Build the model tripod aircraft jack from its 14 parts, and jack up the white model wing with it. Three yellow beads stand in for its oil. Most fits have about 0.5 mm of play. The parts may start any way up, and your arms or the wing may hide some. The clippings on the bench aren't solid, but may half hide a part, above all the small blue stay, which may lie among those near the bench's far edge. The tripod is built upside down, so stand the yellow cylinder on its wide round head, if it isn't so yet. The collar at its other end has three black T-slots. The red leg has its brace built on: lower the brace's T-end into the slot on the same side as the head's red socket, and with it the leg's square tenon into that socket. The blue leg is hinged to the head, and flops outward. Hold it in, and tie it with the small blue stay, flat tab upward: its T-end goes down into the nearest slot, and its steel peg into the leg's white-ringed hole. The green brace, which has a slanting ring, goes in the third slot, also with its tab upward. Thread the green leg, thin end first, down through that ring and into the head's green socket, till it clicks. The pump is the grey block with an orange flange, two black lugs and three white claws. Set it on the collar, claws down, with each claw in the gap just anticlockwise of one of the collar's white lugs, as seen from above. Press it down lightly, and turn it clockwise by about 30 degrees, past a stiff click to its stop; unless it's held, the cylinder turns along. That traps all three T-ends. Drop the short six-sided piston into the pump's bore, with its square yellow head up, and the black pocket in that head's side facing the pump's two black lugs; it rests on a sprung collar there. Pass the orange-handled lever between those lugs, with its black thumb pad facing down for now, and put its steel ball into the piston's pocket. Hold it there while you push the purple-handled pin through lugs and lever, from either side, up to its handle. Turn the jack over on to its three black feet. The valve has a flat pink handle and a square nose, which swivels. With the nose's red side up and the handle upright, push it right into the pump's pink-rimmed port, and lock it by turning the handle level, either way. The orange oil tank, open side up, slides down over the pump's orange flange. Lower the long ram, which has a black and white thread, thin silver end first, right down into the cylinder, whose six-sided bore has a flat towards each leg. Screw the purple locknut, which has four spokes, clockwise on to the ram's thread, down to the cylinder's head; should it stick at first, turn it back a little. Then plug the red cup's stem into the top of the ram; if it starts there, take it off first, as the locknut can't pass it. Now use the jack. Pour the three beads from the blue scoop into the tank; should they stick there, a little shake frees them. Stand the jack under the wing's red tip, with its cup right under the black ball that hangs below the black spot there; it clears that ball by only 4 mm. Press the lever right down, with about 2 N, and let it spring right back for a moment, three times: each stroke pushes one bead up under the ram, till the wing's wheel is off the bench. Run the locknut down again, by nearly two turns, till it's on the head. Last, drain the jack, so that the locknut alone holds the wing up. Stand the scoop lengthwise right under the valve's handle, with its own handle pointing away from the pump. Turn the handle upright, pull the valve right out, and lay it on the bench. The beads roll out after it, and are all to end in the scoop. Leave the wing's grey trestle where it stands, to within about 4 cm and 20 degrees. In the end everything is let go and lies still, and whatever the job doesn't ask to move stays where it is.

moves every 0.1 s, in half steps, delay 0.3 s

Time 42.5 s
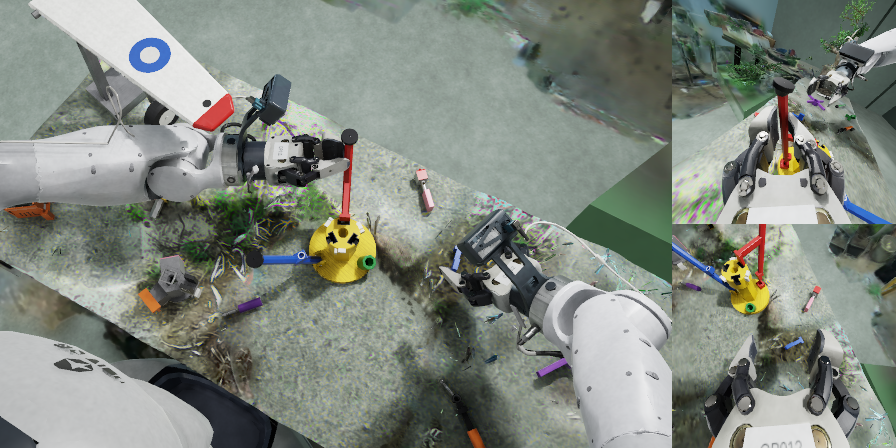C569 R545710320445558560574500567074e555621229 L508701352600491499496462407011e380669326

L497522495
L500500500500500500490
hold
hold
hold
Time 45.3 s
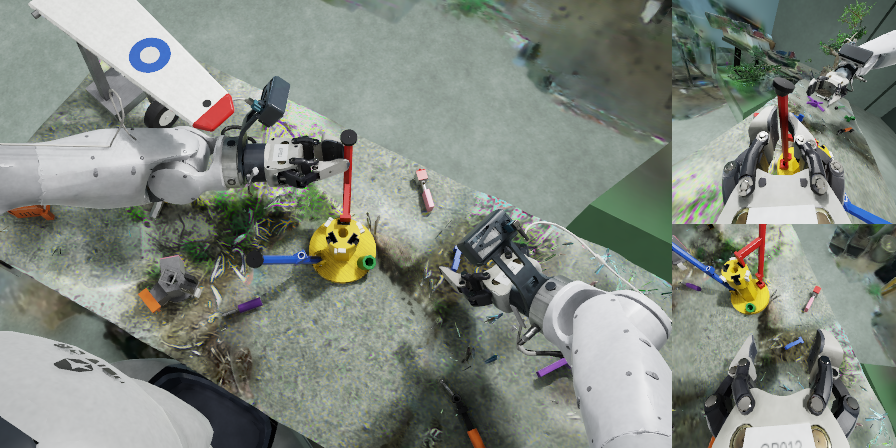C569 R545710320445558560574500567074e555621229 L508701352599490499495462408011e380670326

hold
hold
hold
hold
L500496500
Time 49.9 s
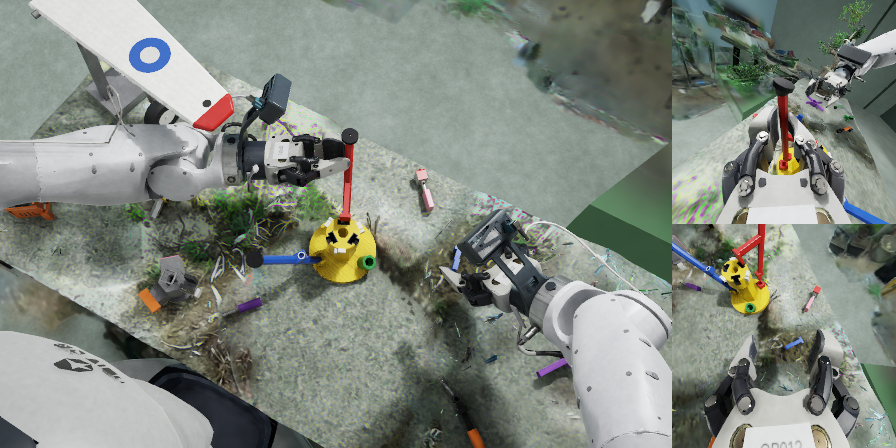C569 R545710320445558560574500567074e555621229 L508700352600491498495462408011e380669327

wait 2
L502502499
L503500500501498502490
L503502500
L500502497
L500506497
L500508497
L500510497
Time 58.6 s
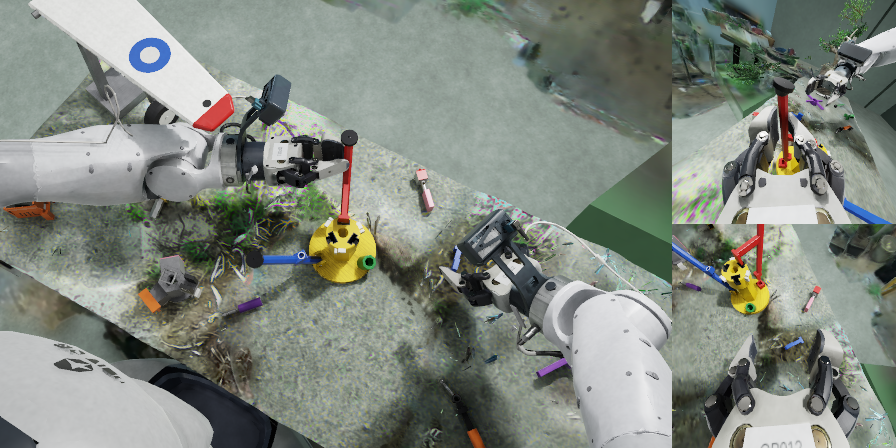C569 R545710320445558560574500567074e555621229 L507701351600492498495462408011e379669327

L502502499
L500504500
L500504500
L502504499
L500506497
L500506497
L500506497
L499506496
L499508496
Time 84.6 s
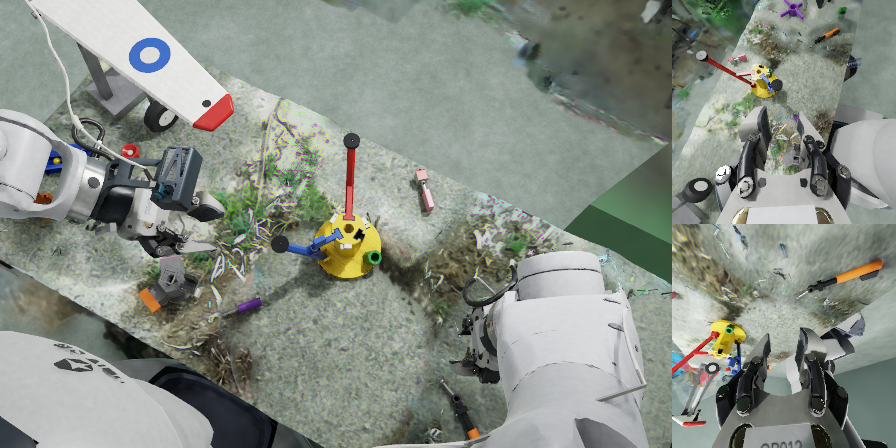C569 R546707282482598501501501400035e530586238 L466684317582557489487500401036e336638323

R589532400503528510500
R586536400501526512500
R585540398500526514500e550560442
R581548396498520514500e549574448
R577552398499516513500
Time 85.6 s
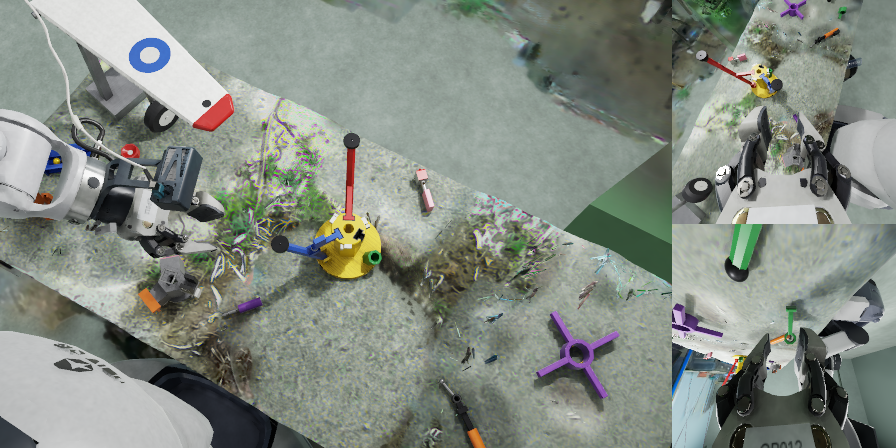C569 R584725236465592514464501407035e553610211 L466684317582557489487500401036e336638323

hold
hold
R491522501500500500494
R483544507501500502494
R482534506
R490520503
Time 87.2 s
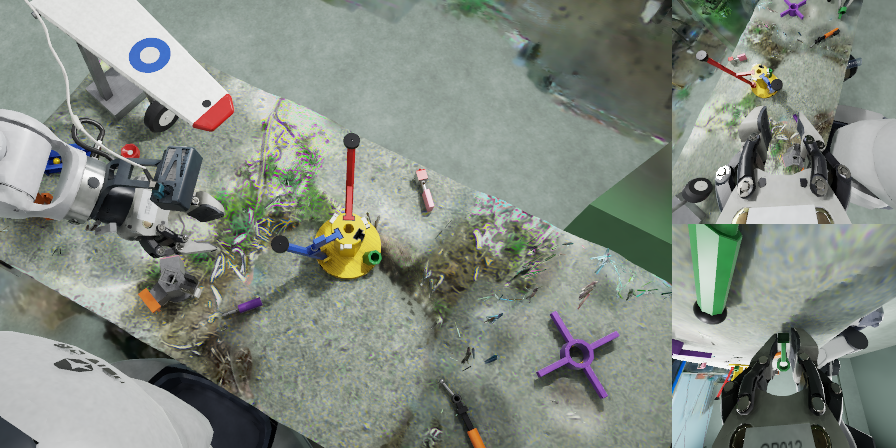C569 R582736234464592514465500406015e556618211 L466684317582557489487500401036e336638323

R500470500
R501462502
R500460500
R500476500
R502490499e499496488
Re500502490
hold
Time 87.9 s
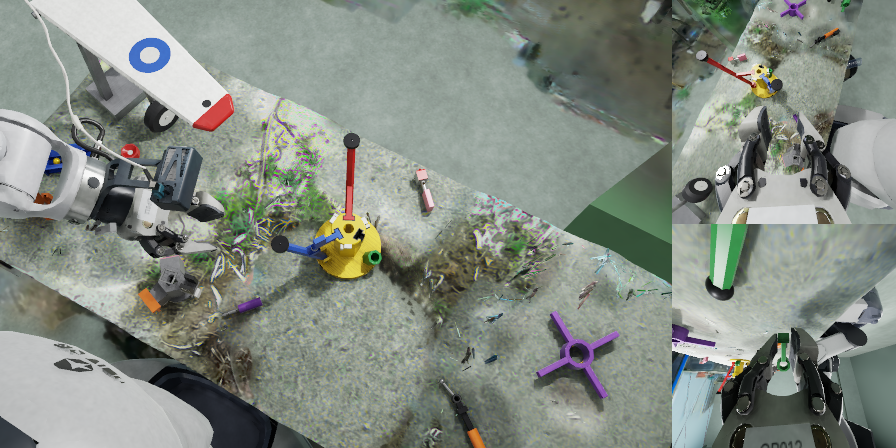C569 R582730235464592514465500406015e555614211 L466684317582557489487500401036e336638323

hold
hold
R483480514503502505490 L506474501498508494492
R468462528508502511490 L510448500496516488492
R443440548515504521490 L530420508498528480494
R425428560519506531490 L546406509498538472500
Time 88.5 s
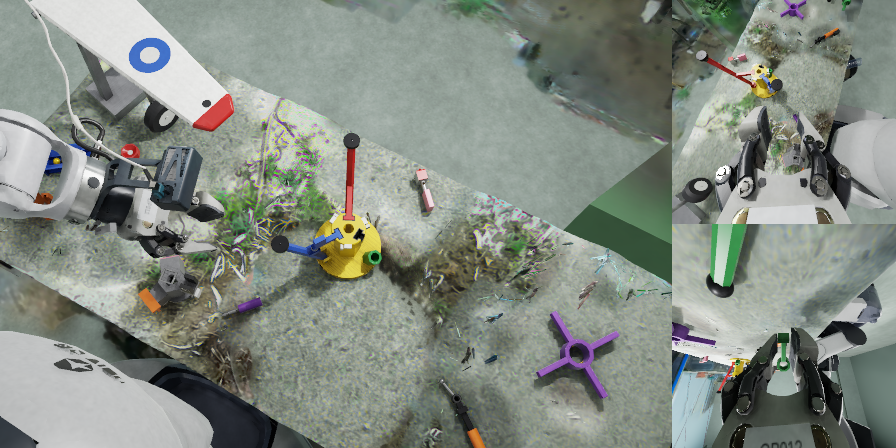C569 R582728235463592514464500407015e555613209 L466684316582556488485500401035e336638324

R418424568523506533490 L559402510495540469500
R418426568523506533490e491486467 L562406508495540472500
R415428570523506533490e493492463 L570412502495540472500
R414426576526506533490 L575414498495540469500e609534540
R413426574524506534490 L566436493495530476500e598532528
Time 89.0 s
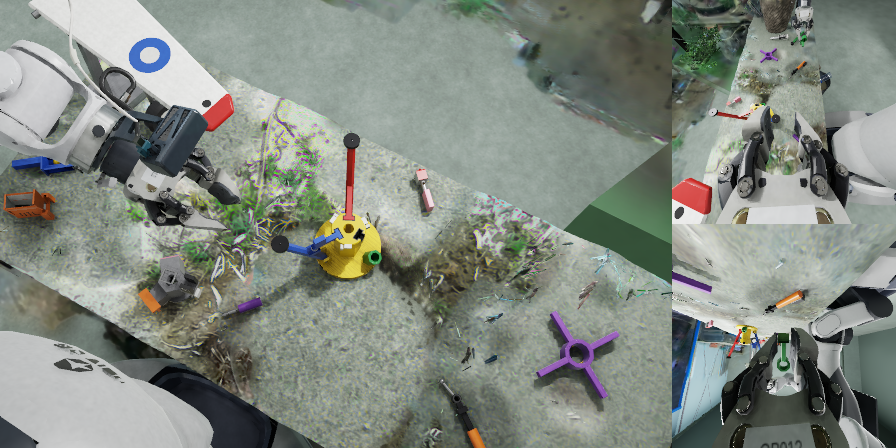C569 R566713249445578530459506409015e552607207 L475663315583538459455502410028e344639329

R413430571523506533490 L559454490494520482500
R412430573523506533490e500514466 L533480494497512492500
R411430571523506533490e503522463 L512490499
R410428574526506533490 L502498503
R410430574523504533490
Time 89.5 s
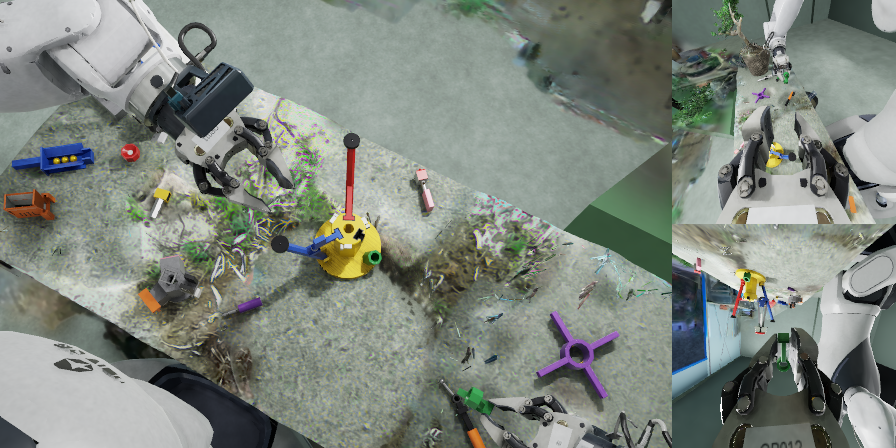C569 R545695267428551547451511414015e551606200 L489648313574521436433510426028e365644336

R409432572523504533490 Le497486502
R408434570523504533490 Le497484502
R407436569523504533490
R407436569524504534490
R407438569523504535490
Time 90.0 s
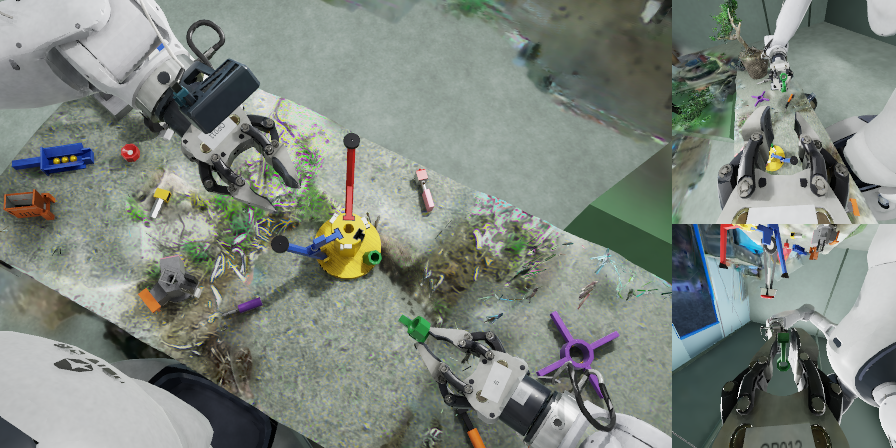C569 R523677286422518560442514420015e553612196 L490647313573520435432510427028e367643337

R407442569522502534490
R419458555515500524490
R432470543510498517490e507516561 Le495482503
R463486521504500509490e504512529 Le495484503
R486498505
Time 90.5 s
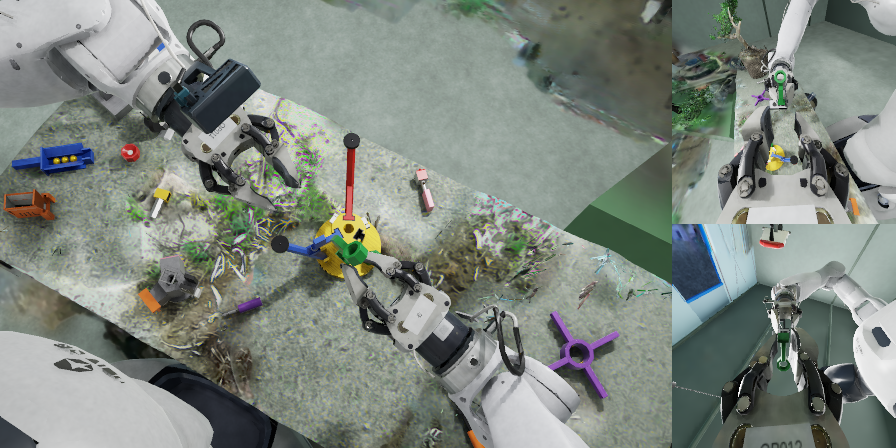C569 R502661305425483564434512426015e557621204 L490647313573520435433510427028e367642337

hold
hold
hold
hold
hold
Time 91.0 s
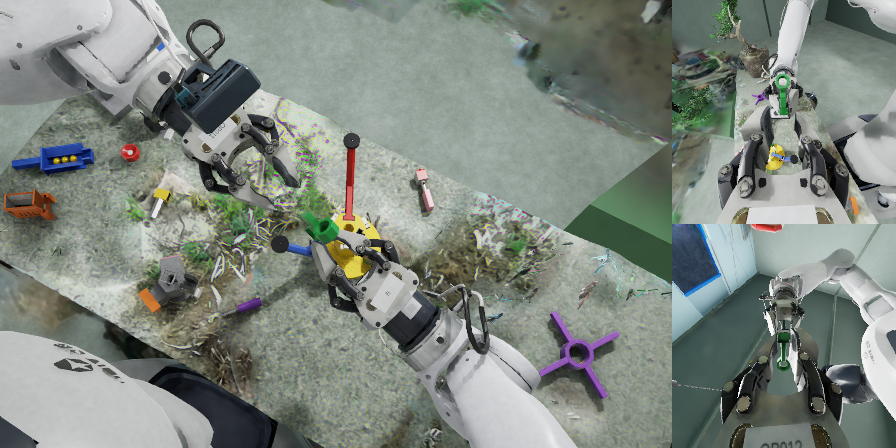C569 R496658309426477564433511426015e557623210 L490647313573521435433510427028e367641338

hold
hold
L514502488499498498493
L527504476496498498493
L532508465496500498495
L531510468
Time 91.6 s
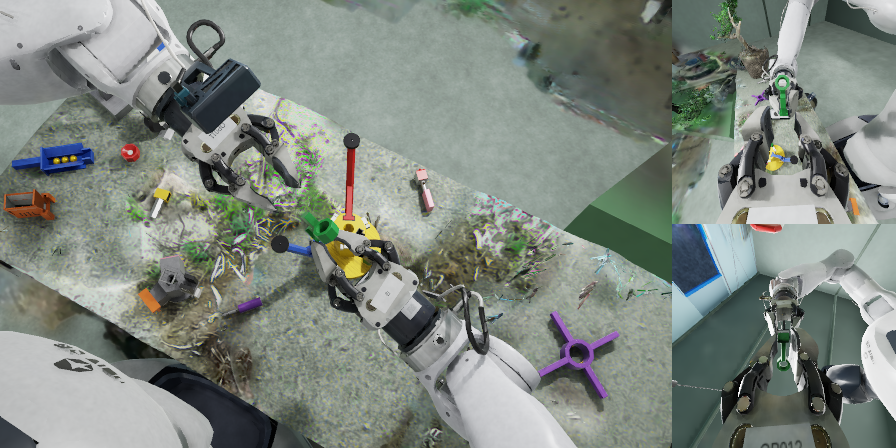C569 R496658309426477564433511426015e557623210 L491647313574520436433510426027e367641338

L517506478498502501479
L505502489498502501479
L500500497500502500490
L500500497500500500494
L499500498500500500494
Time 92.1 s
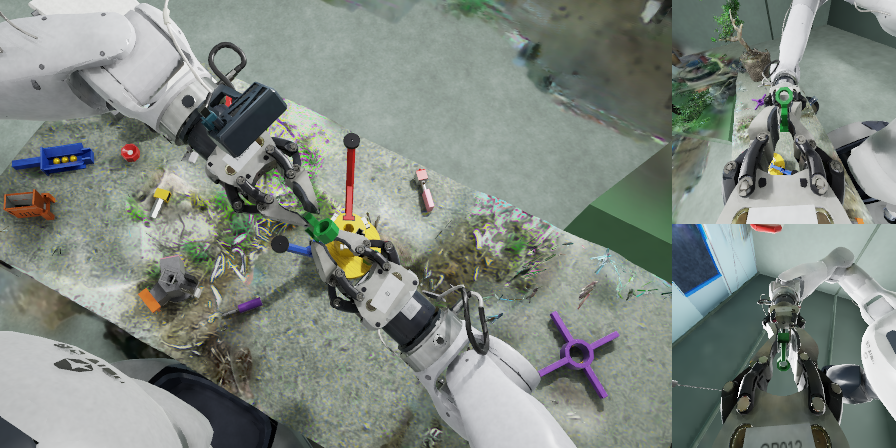C569 R496658309426477564433511426015e557623210 L497648308575519436434509426009e372643338

L499500498500500500494
R499498498502498499514
R499498498502498499513
R498500501500500500511
hold
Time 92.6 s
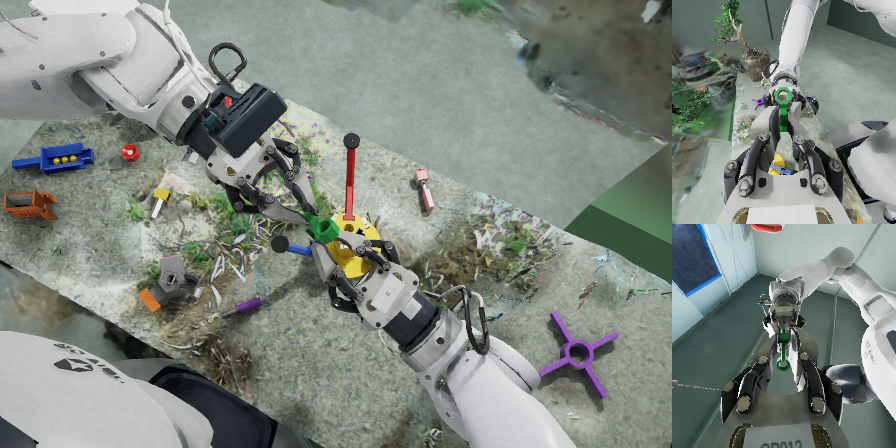C569 R496658309426477564433511426015e557623210 L497648307575519436434509426007e372643338

hold
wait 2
R512504489
R522506482
R527506483
R517502490
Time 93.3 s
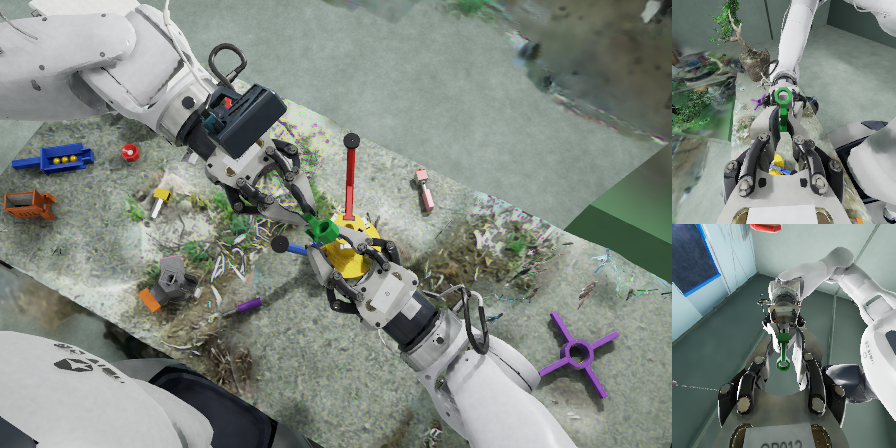C569 R496658308426477563434511426026e557623210 L497649307575519436434509426007e372643338

R513502491 Le500484503
R512504489 Le500482503
R513504491
R513502494
R513502494
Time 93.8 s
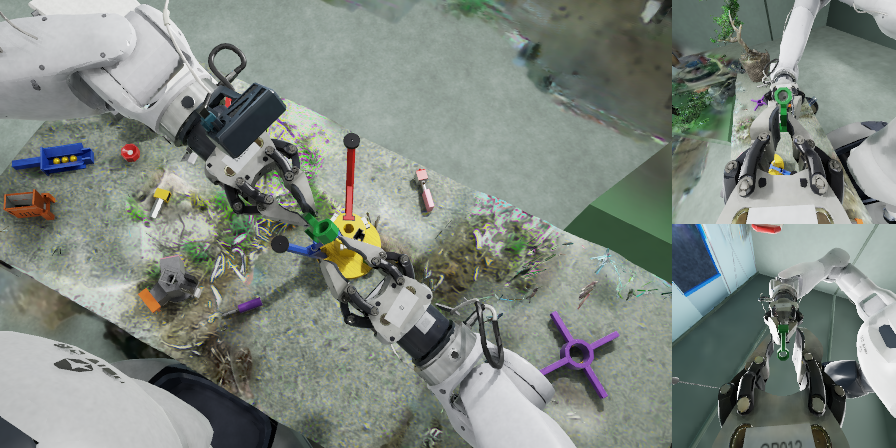C569 R500659305426477563434511426026e557624206 L497648307574518436434509426007e371642338

R511502492
R510502493
R508502494
R507500495 Le500486503
R504500499 Le500486503
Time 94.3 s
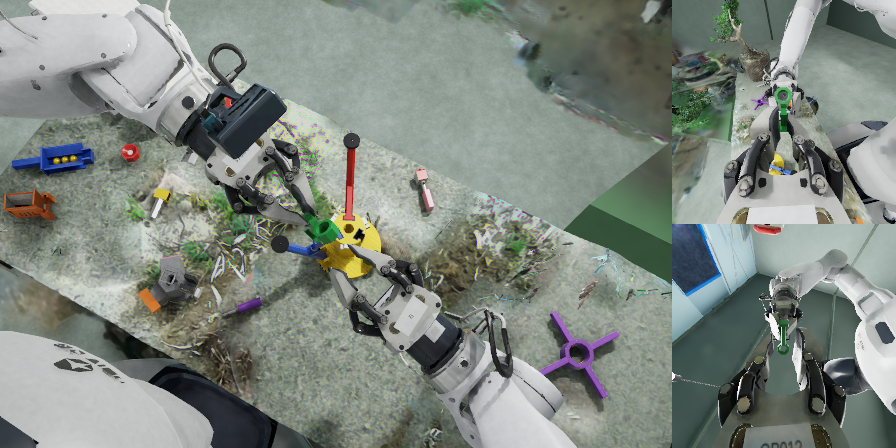C569 R502660303426477563433511426026e557625204 L497648307574519436434509426007e371641338

hold
hold
hold
hold
R510506493505500489500
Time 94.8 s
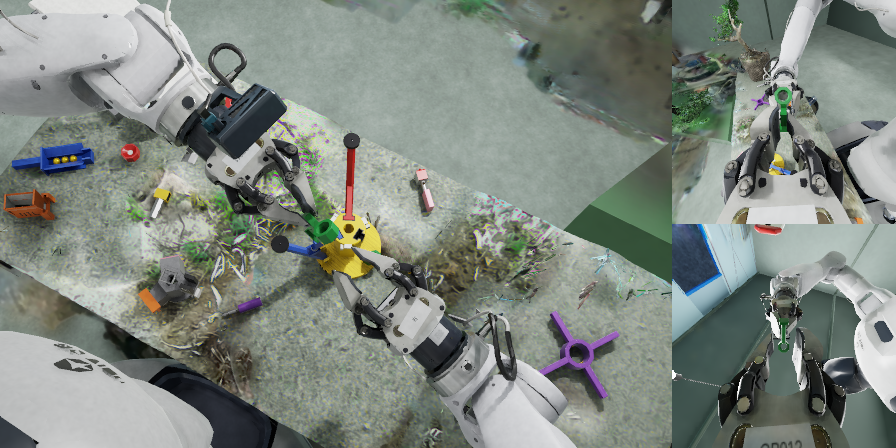C569 R503660303426477563433511426026e557625202 L497648307574519436434509426007e371639339

R518514484508498480500
R528520480516500464500
R529526479522500452500
R533528481526500447500
R532530482526500447500
R530530484526500447500 L510512507504498509494e511476505
R529530482526500447500e490522451 L519526513509494520494e520462508
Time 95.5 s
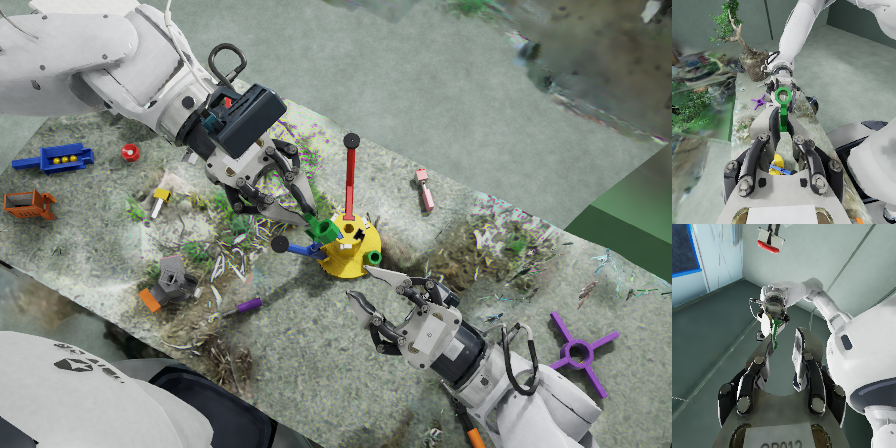C569 R507666298420492559443539428026e556626196 L497648307574519436434509426007e372638339

R529530482526500447500e487526448 L529554521519490533494
R527528483526500450500 L535578525523490543494
R526528484526500450500 L537590525524490547494
R524532483526500447500 L537592525525490546494
R523536481523498447500 L537594525527492545494
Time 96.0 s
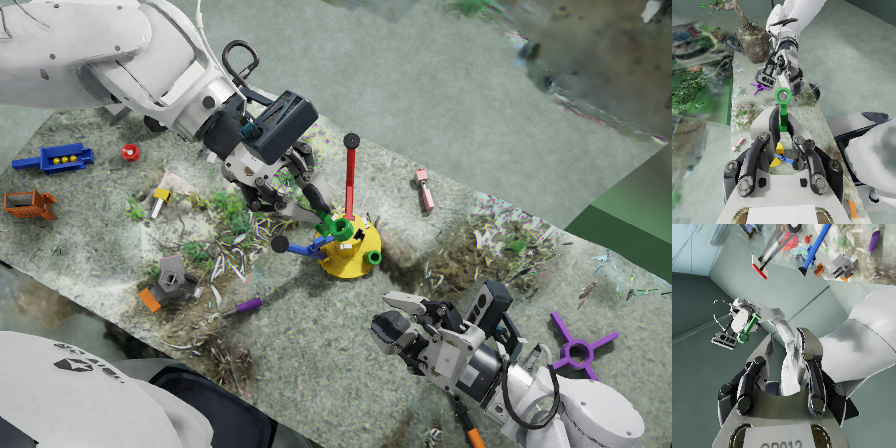C569 R514676292421518559473576441026e554628187 L501657311573537442437504423007e377632340

R522538479522498448500 L537596525527492545494e597492485
R522538479525498448500 L536598526527492545494e606502476
R522538479525498448500 L535596522527492545494
R521538481523498449500 L533602523530492545494
R519538482523498449500 L533602523530494542494
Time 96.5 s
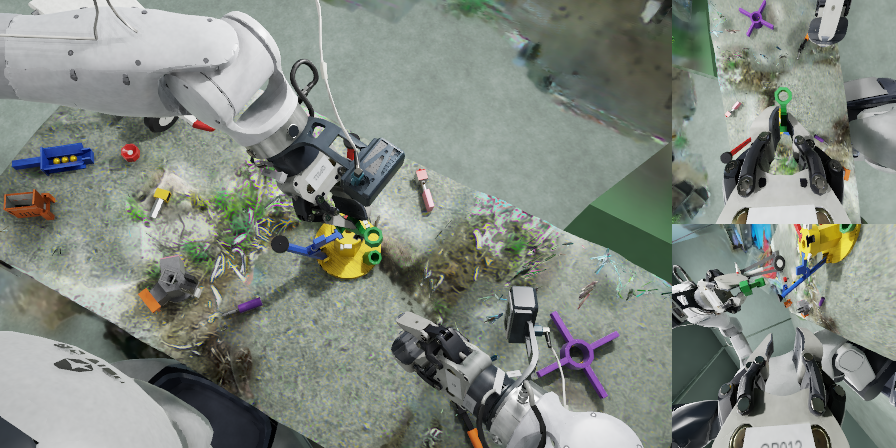C569 R521685288435538565515591461027e550617183 L510681318553575462444498417007e398626338

R518538480523500449500 L526586519523494533494
R518538480523500449500 L519570513516496523494
R518538480523498449500 L510540507508498511494e535530470
R517538483524498451500 L503516500e512520489
R517540483524500451500 L501502494
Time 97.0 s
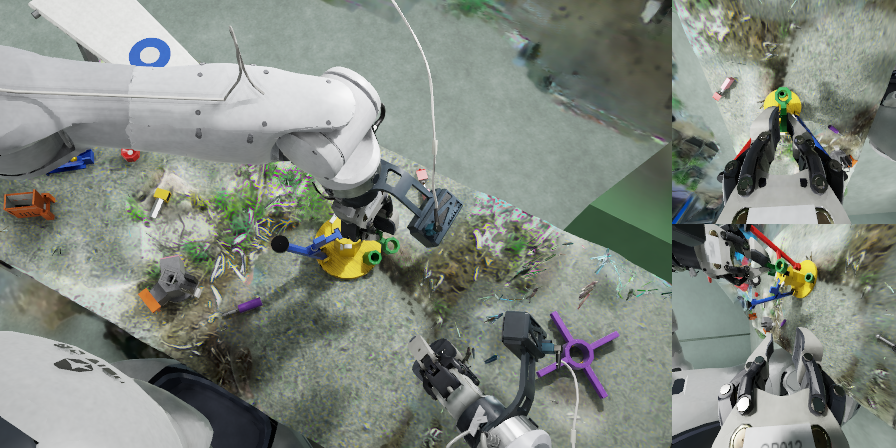C569 R527695284456550575559579482027e546608182 L517704324525595484449500414007e423628326

R517540483524500451500 L500500497
R517540486524500451500
R517542486524500451500
R514544485522500452500
R515546487521500451500
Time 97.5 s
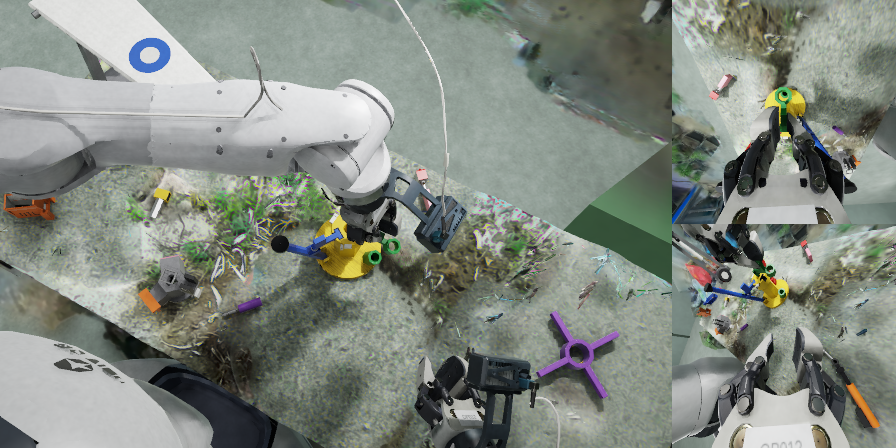C569 R533705281479548585590544498027e546611180 L518708324522597487450500414007e427632323

R513542491518500463500
R511540495511500475500
R508524497505500487500
R502510499
hold
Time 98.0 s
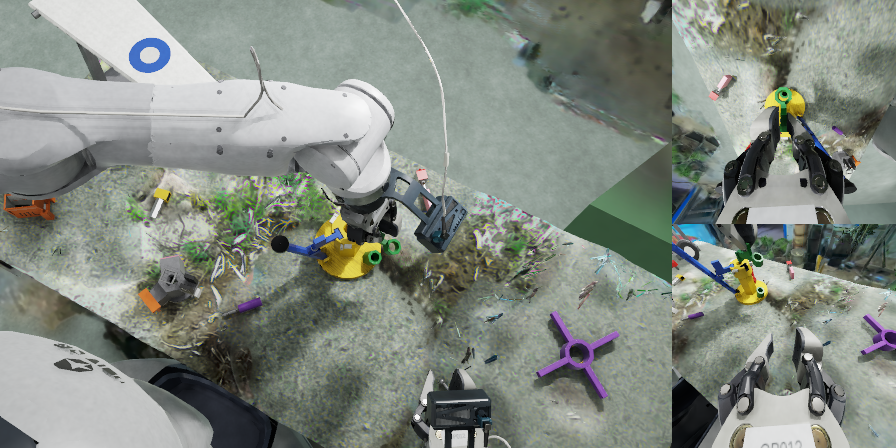C569 R537714279496535594600503503027e550623179 L518708324522597487449500414007e427632323

hold
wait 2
L500502497499502498494
L501506494499504498494
L500504497
hold
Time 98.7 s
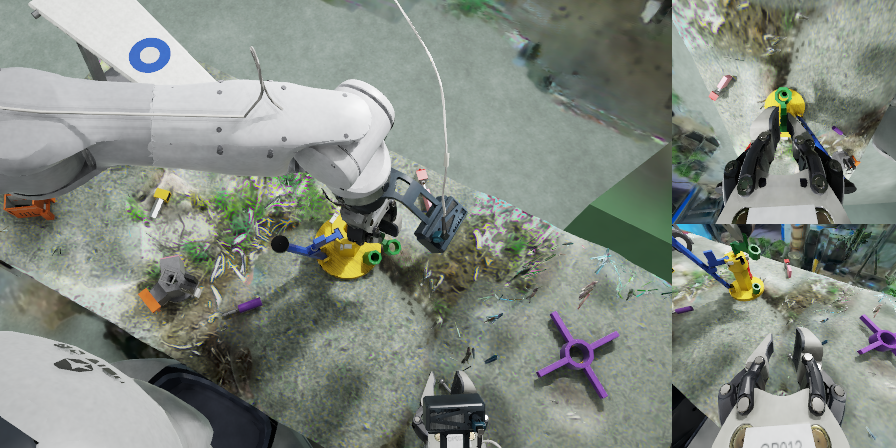C569 R538716278497534594600500503027e551627179 L518708324522597487449500414007e427632323

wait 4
L500502503
L498502504
L500502503
hold
hold
hold
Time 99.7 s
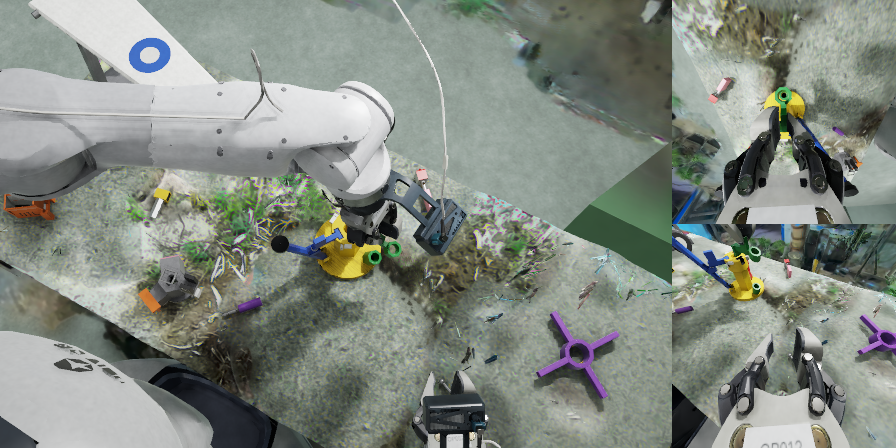C569 R538716278497534594600500503027e551627179 L518709324523596486448500415007e427632323

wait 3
L499500498499502498494
hold
L498504501
L498506501
L500508500
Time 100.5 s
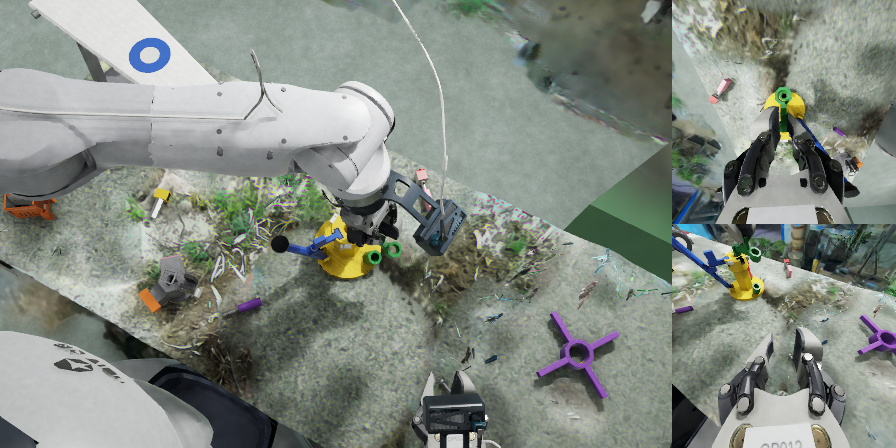C569 R538716278497534594600500503027e551627179 L518709324523596485447500415007e427632323

L500506500
L500506500
L502510499
L502512499
L499514498
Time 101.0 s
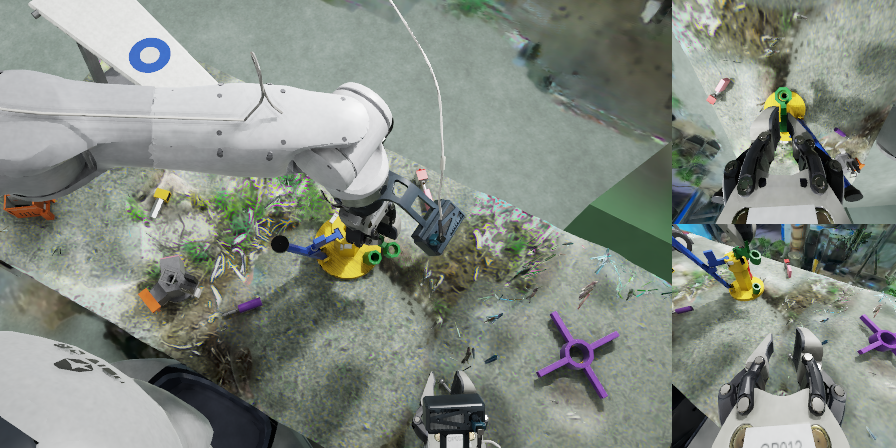C569 R538716278497534594600500503027e551627179 L518710324523596485447500415007e427633323

L499512498
L499514498
L500514500
L500508500
hold
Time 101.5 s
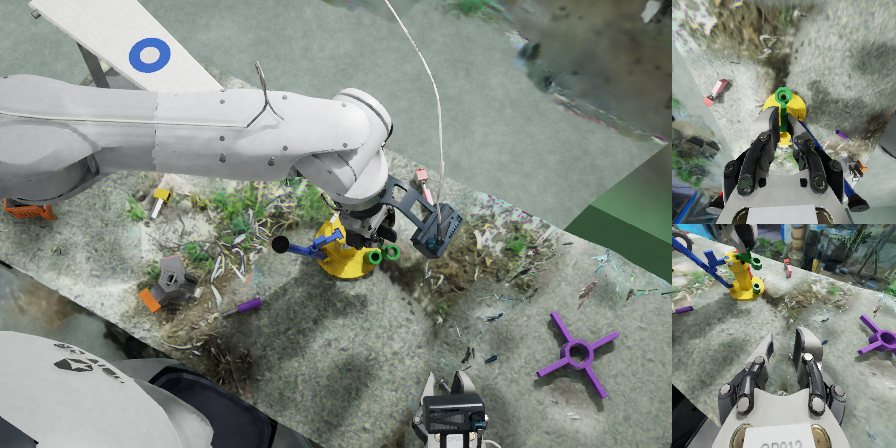C569 R538716278497534594600500503027e551627179 L518713324523596485447500415007e427634323

hold
hold
L500500500500500500514
L500500500500500500510
L500500500500500500507
hold
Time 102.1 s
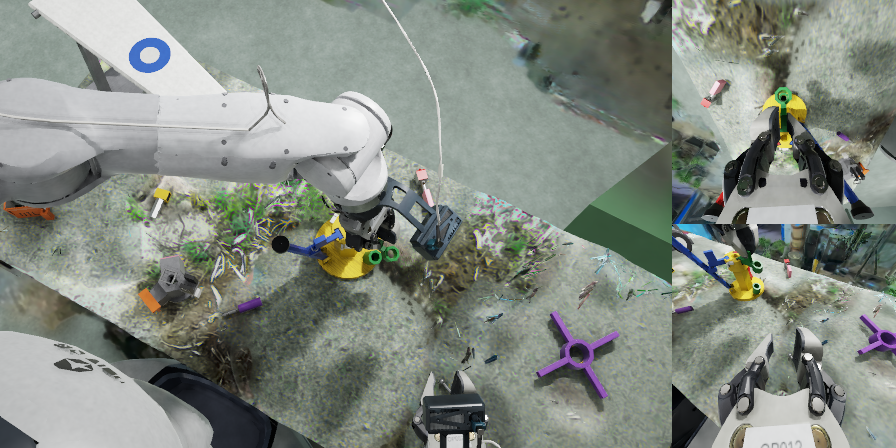C569 R538716278497534594600500503027e551627179 L518714324523596485447500415008e427635323

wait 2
L495480503
L492462506
L491448509
L491446509
L496466505
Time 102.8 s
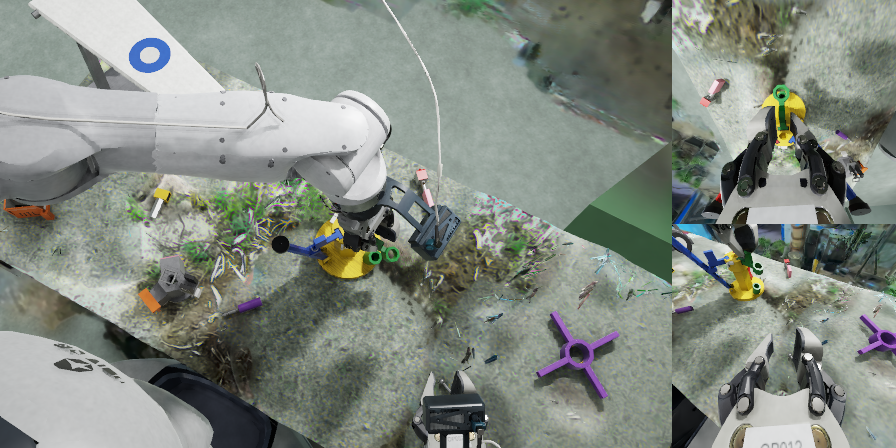C569 R538716278497534594600500503027e551627179 L517713324523596485447499415016e427634323

L500486503
L502496499
hold
hold
hold
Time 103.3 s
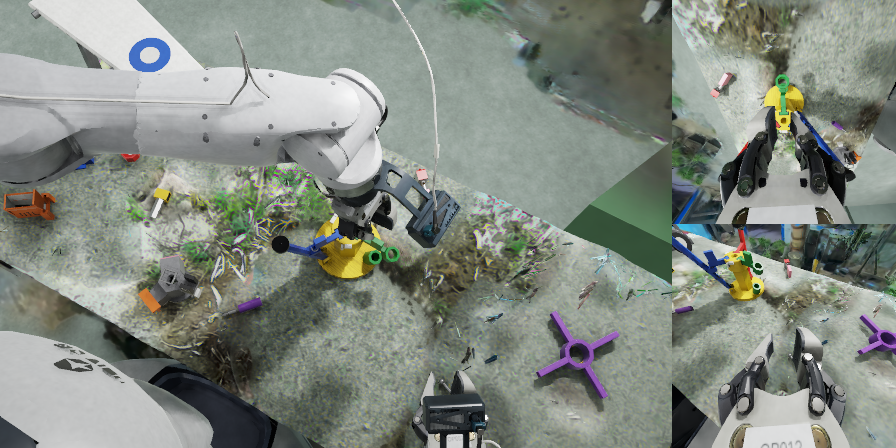C569 R538716278497534594600500503027e551627179 L515705325523596485447500415016e424630326

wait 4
R518496484490498497508 L491488477
R538494468481494494508 L481476452
R568494451465488488505 L471460415
R589498442454484484500 L465454392
R605498440449482480500 L457454381493502490500
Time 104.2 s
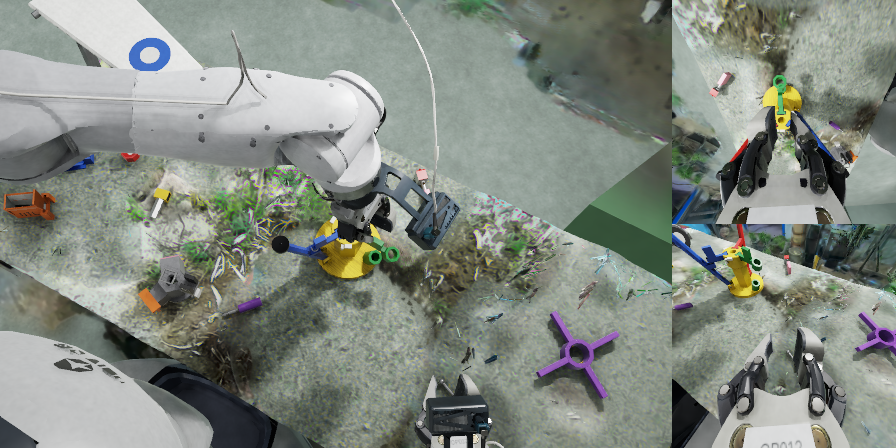C569 R540716276496538592600499505031e550623180 L514703322523596485448500415016e423629327

R604502443449482480500 L453458386486500483500e438510534
R605504445449482480500 L451472414475496469500e405542543
R605506445450482481500 L455484429467496457500
R607508446450482481500 L447498459466492453500
R607512446449482480500 L445504471468492452500
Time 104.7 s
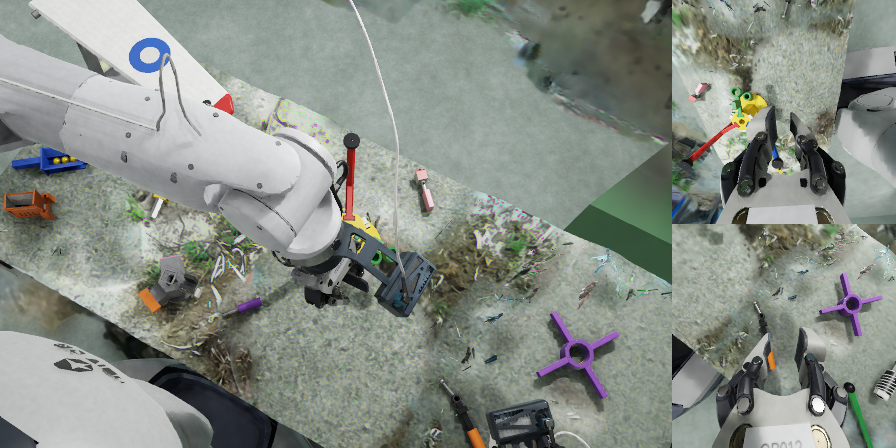C569 R561718261491574567597492522034e545603186 L506693297533592480450499414016e410627333

R605514448448482483500 L435516492470492450500
R602516447448482483500 L429522507471492449500e338578475
R601522448448482483500 L413540533475494454500e339564457
R597526451448482483500e528540574 L405550553479498456500
R577528460461486486500e524542561 L410566581487498475500
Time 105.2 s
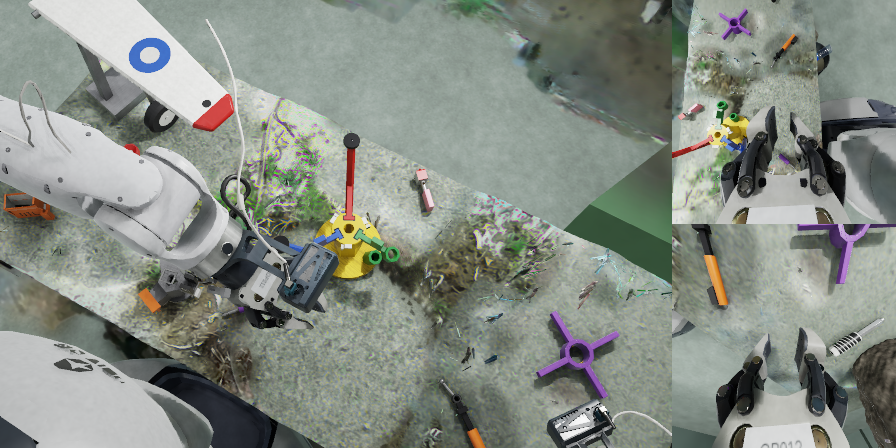C569 R587721245496597525591493541034e548601198 L495691291571559462454499411016e377642338

R556528472471490491500 L418578595491498491500
R528518485485496496500 L435576602
R510506497 L442582605
L460572582e500524490
L474564560e509530491
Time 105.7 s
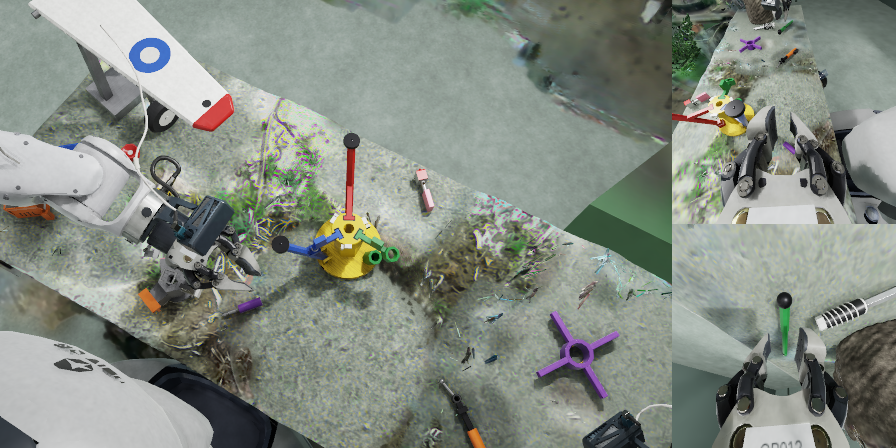C569 R606727235507599491585499553034e553609213 L475702307584532456453501412016e351650330

Re496494515 L490534527
Re496494515 L495514511
hold
hold
hold
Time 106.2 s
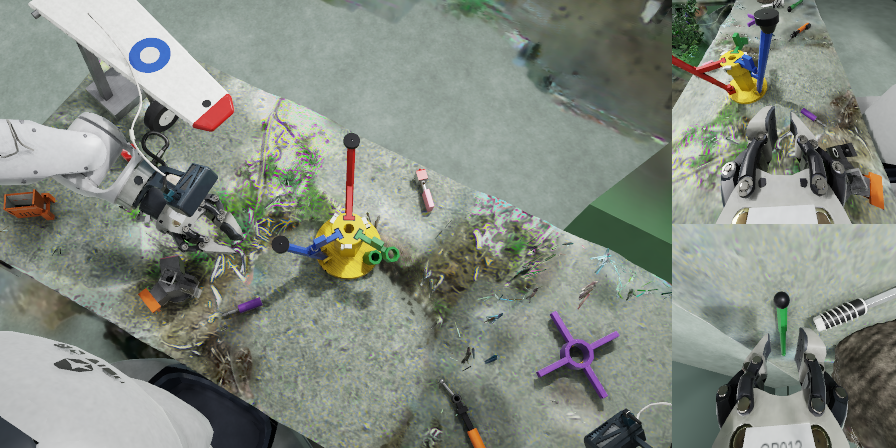C569 R607727235507599490585499553034e553609215 L467716322584533457454500411016e350653328

hold
hold
hold
hold
hold
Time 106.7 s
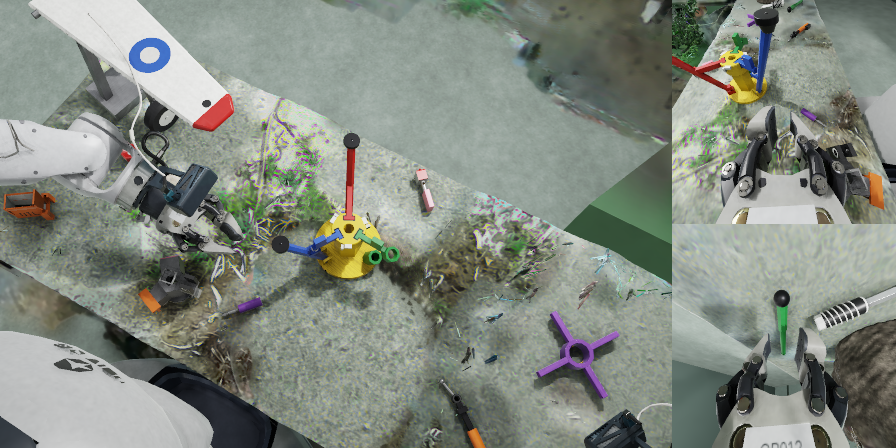C569 R607727235507599490585499553034e553609215 L467716322584533457454500411016e350654328

R499524498500500500495
R498546497500500500495
R495538496
R499522498
R503516500
R500520497
